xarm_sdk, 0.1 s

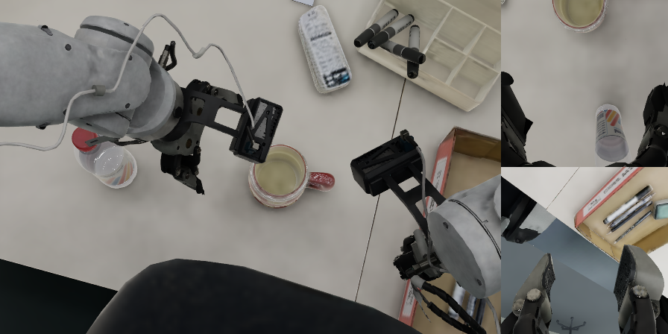R 283 -176 295, 0 -1 -100, 71 -71 0, 59. L 349 105 223, 6 -38 -92, -100 2 -7, 109. Camera 183 5 1018, 19 6 -98, 28 -96 0
right.set_servo_cartesian([283.4, -175.8, 295.4, 179.7, 0.3, 44.9])
right.set_gripper_position(415)
left.set_servo_cartesian([349.2, 105.2, 223.2, -175.4, -22.3, -93.1])
left.set_gripper_position(773)

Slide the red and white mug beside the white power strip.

right.set_servo_cartesian([283.5, -175.7, 295.4, 179.7, 0.3, 44.9])
right.set_gripper_position(422)
left.set_servo_cartesian([355.3, 75.2, 204.6, -176.5, -16.8, -95.2])
left.set_gripper_position(779)
